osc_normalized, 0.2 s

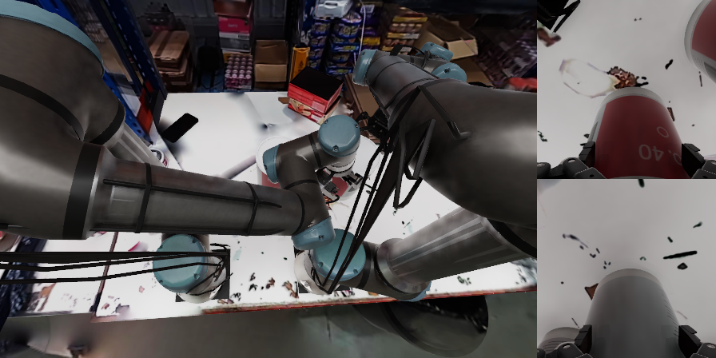R 334 -354 159, -28 33 -90, -76 -65 0, 88. L 247 -252 162, 28 -32 -90, 76 65 0, 88. Camera -111 6 757, 50 -6 -86, -6 -100 3

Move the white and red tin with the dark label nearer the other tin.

[-0.003, 0.000, -0.028, 0.000, 0.000, 0.000, -1.00, -0.001, -0.002, -0.029, 0.000, 0.000, 0.000, -1.00]
